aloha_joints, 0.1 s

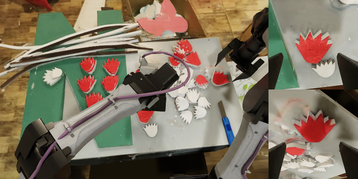R joints -23 140 127 -77 -1 29, 416 -438 46, 1 1 -100, -79 -61 -2, 87. L joints -54 129 109 -55 -13 -44, 294 -91 55, 34 -6 -94, -14 -99 2, 87. Camera 105 -42 700, 36 -2 -93, -7 -100 0
[-0.934, 2.244, 1.897, -0.965, -0.233, -0.760, 1.00, -0.404, 2.445, 2.215, -1.336, -0.012, 0.510, 1.00]

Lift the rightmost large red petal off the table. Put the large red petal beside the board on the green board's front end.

[-0.939, 2.252, 1.894, -0.961, -0.243, -0.765, 1.00, -0.404, 2.446, 2.215, -1.335, -0.011, 0.510, 1.00]
